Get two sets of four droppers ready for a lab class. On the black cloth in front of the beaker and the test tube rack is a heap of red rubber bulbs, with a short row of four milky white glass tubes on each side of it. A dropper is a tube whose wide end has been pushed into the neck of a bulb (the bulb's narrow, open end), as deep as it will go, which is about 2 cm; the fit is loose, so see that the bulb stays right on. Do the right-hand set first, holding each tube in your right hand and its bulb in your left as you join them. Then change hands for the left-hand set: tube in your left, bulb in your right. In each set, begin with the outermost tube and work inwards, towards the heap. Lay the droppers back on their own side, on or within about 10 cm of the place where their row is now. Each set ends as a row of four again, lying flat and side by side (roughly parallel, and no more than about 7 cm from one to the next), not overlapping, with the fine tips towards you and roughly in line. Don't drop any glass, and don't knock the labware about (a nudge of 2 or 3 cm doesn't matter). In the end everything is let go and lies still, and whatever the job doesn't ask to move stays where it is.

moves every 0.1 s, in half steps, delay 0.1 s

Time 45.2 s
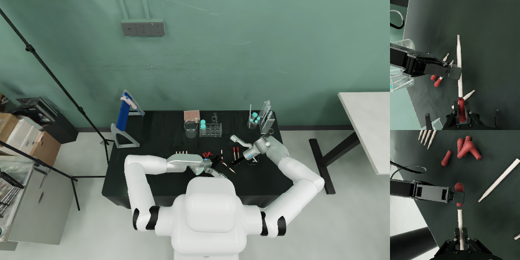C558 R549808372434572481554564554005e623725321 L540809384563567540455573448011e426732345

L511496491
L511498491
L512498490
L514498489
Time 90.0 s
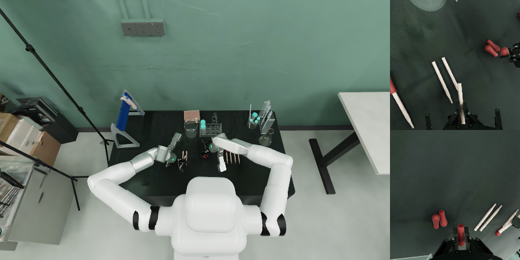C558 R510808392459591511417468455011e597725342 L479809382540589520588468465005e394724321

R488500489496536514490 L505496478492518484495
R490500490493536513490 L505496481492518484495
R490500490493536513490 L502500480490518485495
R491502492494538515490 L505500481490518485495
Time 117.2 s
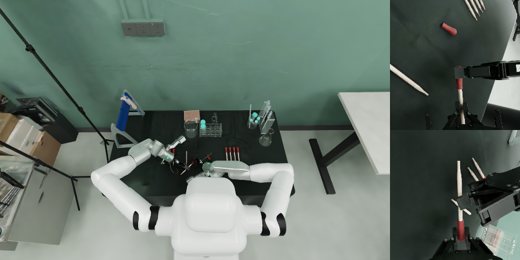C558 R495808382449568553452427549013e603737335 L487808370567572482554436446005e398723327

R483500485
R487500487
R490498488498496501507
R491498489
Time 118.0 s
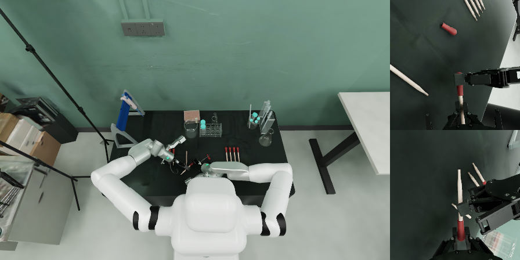C558 R493808381449568552452427548013e601737336 L487808370567572482554436446005e398723327

R496500495500498500515
R497500497500500500511
R504500505
R502500506
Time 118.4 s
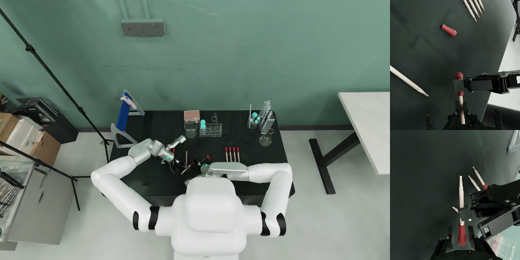C558 R492808379448568551451427548027e601737336 L487808370567572482554436446005e398723327

R501498504
R503498503
R508490494
R513480484
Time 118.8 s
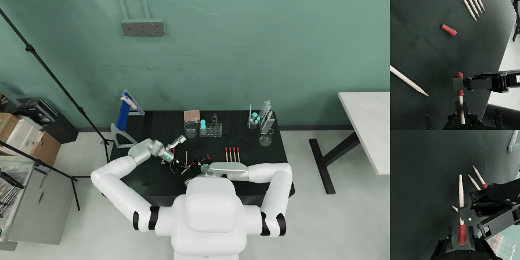C558 R493808379448568551451427548028e602737336 L487808370567572482554436446005e398723327

R527468486487492506500 L491502502508486504495
R540462488473486511500 L482502507518474506495
R542468510471490516500 L470502511520470509495
R527484511471490516500 L470502520520468509495
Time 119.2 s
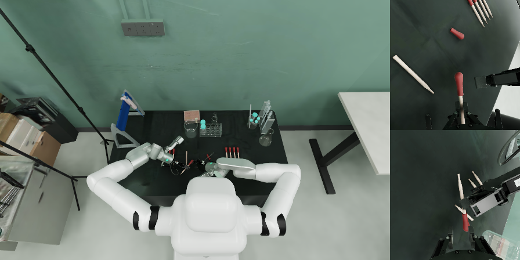C558 R497803375441571538452431554028e609733332 L485808372566575496563442448005e394723322

R521494514470492517494 L472502528520470512495
R520494515468494518494 L468506531519470513495
R521498516468498518500 L471506537518470516495
R520502515468502518500 L469508538517470517495
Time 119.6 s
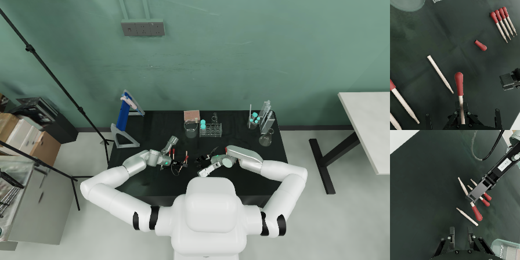C558 R500800376429569517456439566023e613731330 L478809379556580522579456456005e390722315

R520502512470508520500 L476510540514472520495
R520504512471512518500 L476514540509472524495
R519506510473518517500 L485514538505474525495
R517504512476524515500 L488516539502474524495
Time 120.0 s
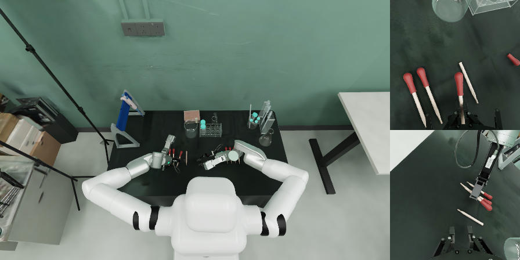C558 R503800377421561507468450580022e614733328 L471812388536585539592474472005e391724316

R518504509478530511500 L489522537499474524495
R518506509479534506500 L491526533495474525495
R515504506483534504500 L496528521492474525495
R515504506486536501500 L501528517489474524495e556536547
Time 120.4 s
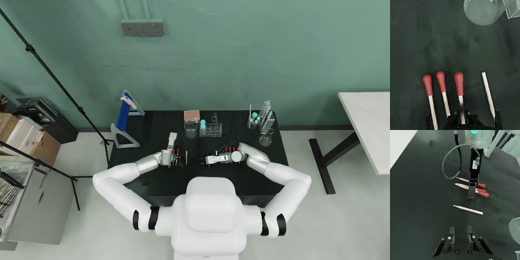C558 R506801380419557515490461592022e617736324 L467817394511591541599492492005e398728325

R513504507487536497500e517514473 L505522509493486513495
R513504503487534497500e511516476 L509514505
R511504504487536497500 L500508500
R514506504487536493500
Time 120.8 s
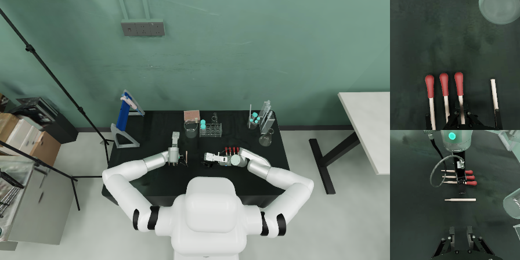C558 R509802382426560531515470594022e620738319 L467821396500593538600500501005e405732330

R511504504487534493500 L503500500500500500514
R509502505487532493500 L503498500500500500511
R508504504487532493500 L503490497500500500509
R507502505487534493500 L502484496
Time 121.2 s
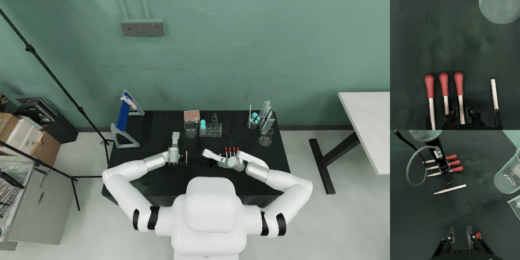C558 R513803384440568542537477590022e619740318 L468821395499593538600500501015e405732330

R505504503484534493500 L508466494
R505504503484532493500 L510454490
R504502505485532494500 L527452489
R504504505482532494500 L536456491499500498500
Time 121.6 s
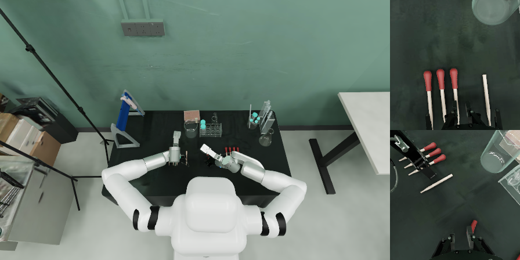C558 R516804386456577547558484580022e615746319 L470814393499593537600500501015e405731331

R504506505481530495500 L551468492e524486529
R505504506483530495500 L553478498499502498500e531488534
R503504503489518499500 L534490498
R498506501486520499500e481496524 L527498501498500501500
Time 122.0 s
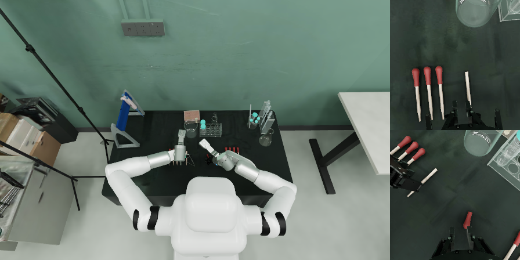C558 R517805387470584546573490568022e607753320 L479809391500593536600499500015e408729335

R509508505483526495500e478486533 L526506500
R504498512492516496500 L523506499497500500500
R504500512489520496500 L509504498e509488511
R510504510482530497500 Le502484509
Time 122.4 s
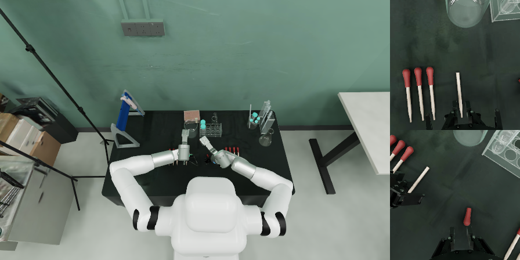C558 R519807388478589541582494557022e603753324 L483810391500594534600500501015e412730338

R504502512484524500500e486468537 L498498504
R506504513490516500500e501456536
R517504517495512497500
R516506513493514498500
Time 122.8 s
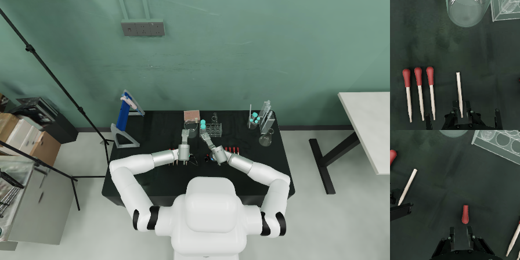C558 R520808389484593534590499544022e600749330 L483810391500594534600500501015e412728338

R510508510492512499500e496472521
R504502507496506498500e500472518 Le502488506
R508496509 Le502488506
R503498503
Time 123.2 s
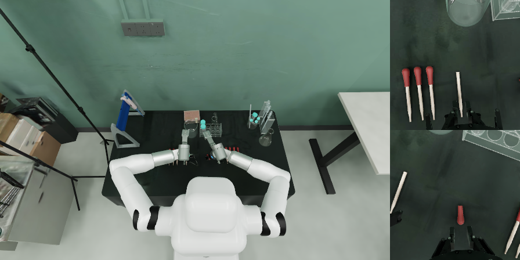C558 R522809391487594531592500539022e600745332 L483810391500594534600500501015e412727339

R501502502
R501500502
hold
hold
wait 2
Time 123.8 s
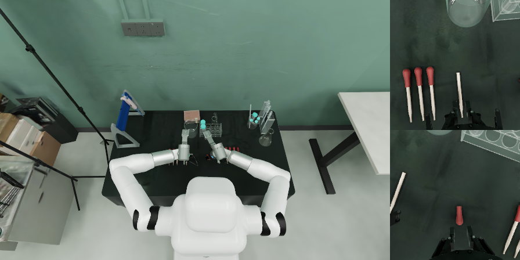C558 R522809391488594531592499539022e600745333 L483810391500594534600500501015e412727339

R498514504 L501514504
R496528508 L502528509
R496538508 L499524506
R496538508e491496508 L497512500497500503500
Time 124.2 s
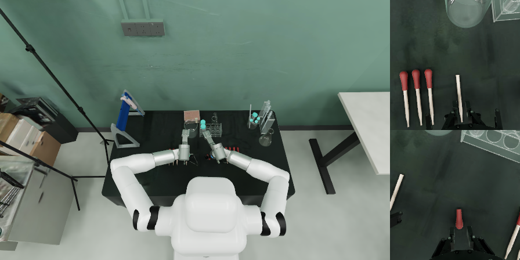C558 R522812393488594532592499539022e599746333 L483812393500594534600500501015e413728340

R496536508e489494509 L499518506
R499532514 L500532510
R498526510 L498538510
R497520503 L496536508
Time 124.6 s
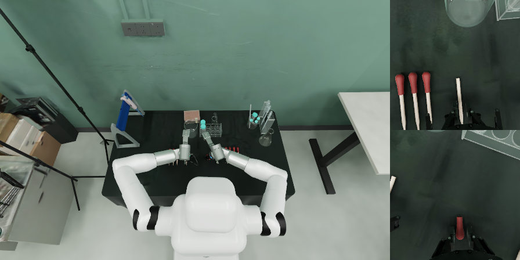C558 R521819395488594532592499539022e597746334 L483817394500594534600500501015e415729340

R497512500498502501478 L498526507
R499508498498502501478 L500518503
R500506497498500501487 L500510500
R500506497500500500488 L500508500
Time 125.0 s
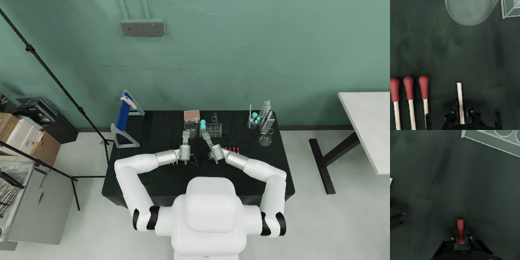C558 R520821395488594532593500538013e596747334 L483821396499594533600500501015e417731341

R500498497500500500488 L500506500501502502485
R500490497 L499508498500502503485
R495470497501484494490 L497506497498500501492
R493452501507468489490 L497506497498500501495
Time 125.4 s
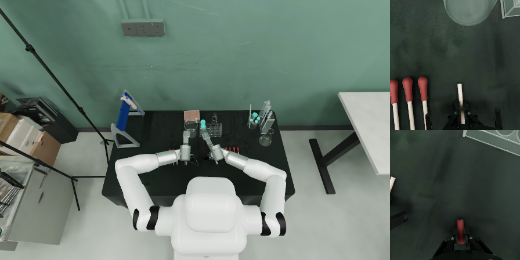C558 R520819394488594531592499540013e596746334 L483822396499594534600501500005e417731341

R484452500511464488490 L497498497500500500495
R482462497511464488490e502456522 L496492495500500500495
R478472492510464490490e499454524 L497472490498508491495
R479474496513462487490 L494454487499516483495
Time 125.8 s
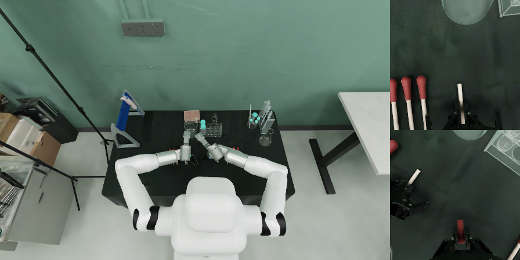C558 R516812393487593534579489561013e596740337 L484821395501594533600500498005e416730340

R479484494512462490490 L490454482500520482495
R477490491512462490490 L491462476499520483495
R482494491512464490490e500450518 L491472474498520481495
R482494491512464493490e498438520 L491476474498520481495
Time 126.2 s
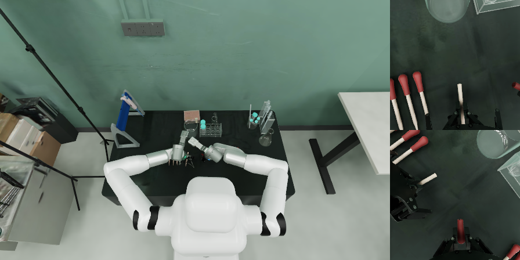C558 R512809392484591538559478578012e596734340 L485813390519593530598486484005e406726334

R490490500516462492490 L490484472496518483495
R492494499515464493490 L491486474496518483495
R495498497513464494490 L491488476496520483495
R497498497515464496490 L491490476495520484495
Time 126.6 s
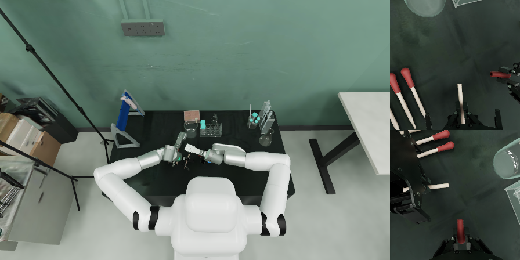C558 R508808391477588542535467588012e596724343 L485810384536590523591472470005e399723328

R499498498515464496490 L491494479495518484495
R500500497515466496490e507460502 L489498480493518485495e484502477
R500498500516466497490 L488500479490518485495
R502500499516464497490 L492500481489518483495
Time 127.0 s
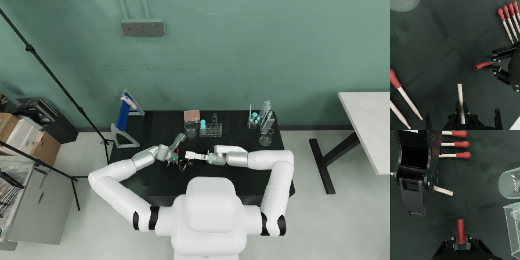C558 R506807390467583544511457590012e597717343 L486808379550586512581459458005e395722324

R502500499514464499490 L490500482490518485495
R502500499514464501490 L490502482491518486495
R502500499514466501490 L491504479489518486495
R503502500514466501490 L494504479489520486495
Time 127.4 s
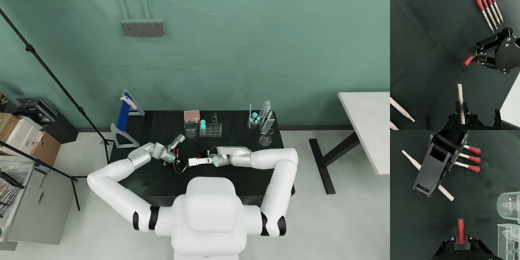C558 R505807389454578542487447584012e599712343 L486807374561579498568446450005e395722324

R500502500514466504490 L505504481487520487495
R501502502514466504490e516506492 L510504481487520487495
R499504498512466506490e516512492 L506504492492512494495
R495504497511468507490 L498504501
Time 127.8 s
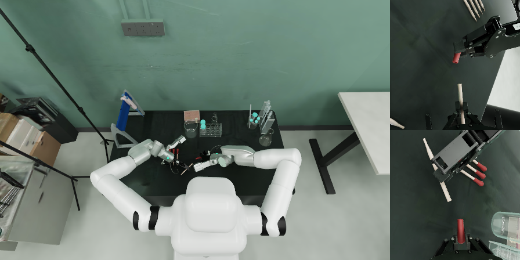C558 R503807389440572536468438572012e601711342 L487808370567572482555436447005e398723327

R493506495511466507490
R491506495511468507490
R496506498507482505490e506522495
R493506495504486502490e508526494
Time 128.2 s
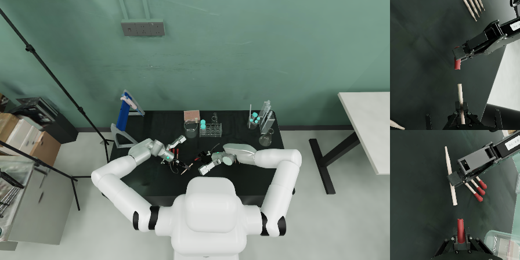C558 R501807387430566526457431558012e601713341 L487808370567572481554435447005e398723327

R492504494504484505490
R489502493505484506490
R489504493505484506490
R495504494503490503490
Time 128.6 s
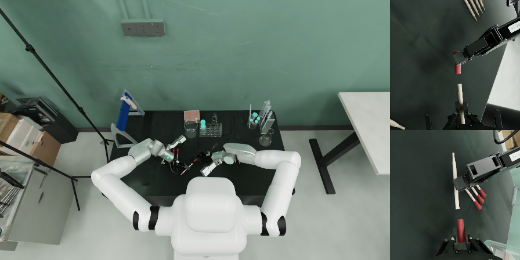C558 R499807386424562520453427550012e602716341 L487808370567572481554435447005e398723327

R502504499
R500502500
hold
R498502494
R496502488
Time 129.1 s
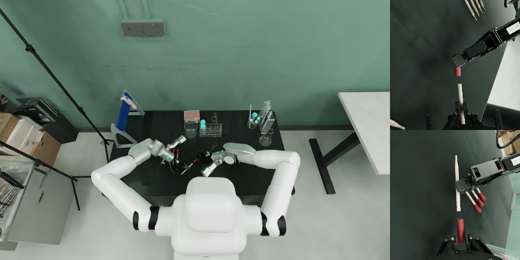C558 R498807385423562518452426548012e601717341 L487808370567572481554435447005e398723327

R494502487
R493502488
R494502492
R495502494
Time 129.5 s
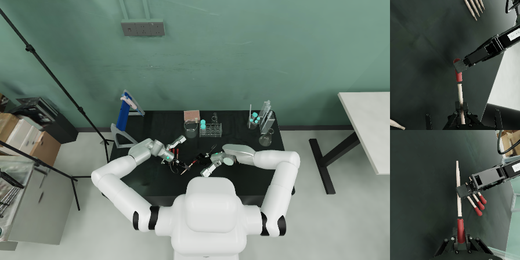C558 R497807383423562518452426548013e601717341 L487808370567572481554435447005e398723327

R497502497e505510496
R497502497e506512495
hold
R499500498
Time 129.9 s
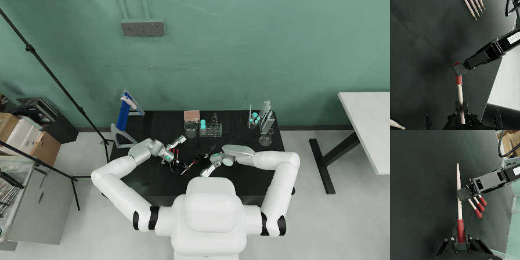C558 R496807382423562518452426548013e602718341 L487808370567572481554435447005e398723327

hold
R499500498
R497502497
R495502494
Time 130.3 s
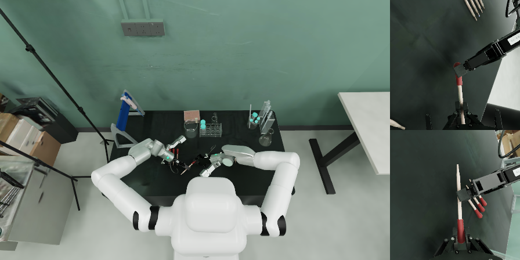C558 R496807382423562518452426548013e602718341 L487808370567572481554435447005e398723327

R494500492
R491500489
R494500492
R496500495
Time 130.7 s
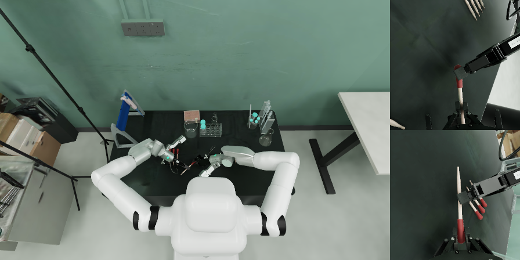C558 R495807381424562518452426548013e601718341 L487808370567572481554435447005e398723327

hold
hold
R491500492
R485500484
R482500481
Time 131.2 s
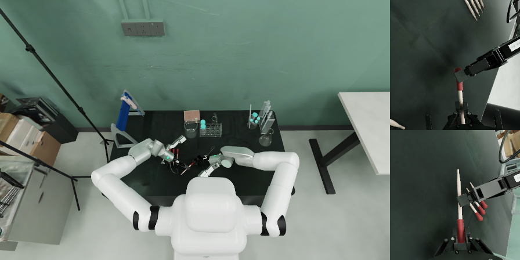C558 R494808380424562519452427548013e601718341 L487808370567572481555435447005e398723327

R483500483
R487500484
R491500489
R494500492498498501508
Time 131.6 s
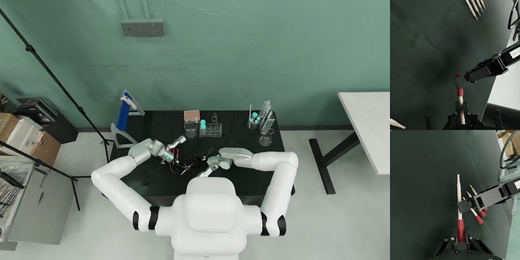C558 R492808378424562519452427548013e601719341 L487808370567572481555435447005e398723327

R494500492
R495498494
R496498493
R496498493
R495500494500498500515
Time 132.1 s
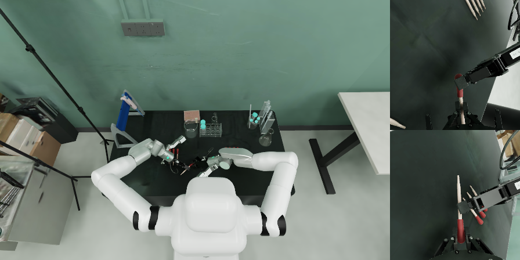C558 R492808378424562519452427548014e600719342 L487808370567572481555435447005e398723327

R496500495500498500515
R499500498500500500510
R509502511 L499504496
R509502511 L499504496
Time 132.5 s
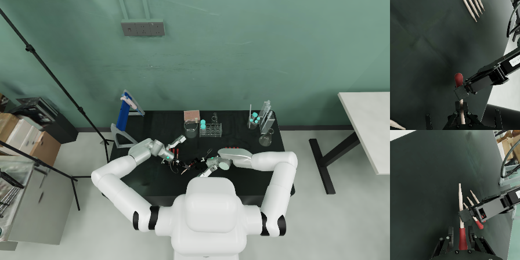C558 R491807376423562517452427548027e600719342 L487808371567572482554435446005e398723327

R505500506 L497502497
R504500505 L499502498
R509490495
R514480486
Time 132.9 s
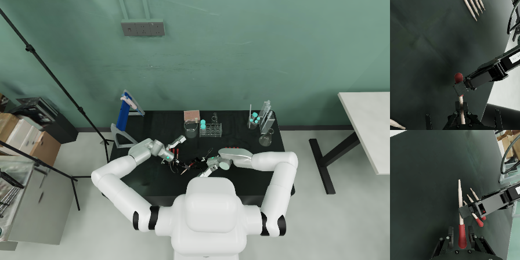C558 R491807377423562518452427548027e601718341 L487808370567572481554435447005e398723327

R531472488493514495500 L491502502511488504495
R546470496490530490500 L482502507519474508495
R551468500488534492500 L476500515521468506495
R553474498487534493500 L478500523522468508495
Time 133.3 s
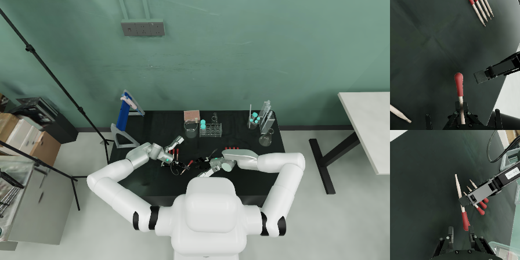C558 R499803376430566525456432558027e607715338 L485808372565575496563443448005e394723322

R557480503487534493540 L480502529520470512495
R555482501487534493540 L482504532517472512495
R557486503487536493532e536502468 L485506538517470515495
R554488503486534496513e534506469 L483508540517470517495
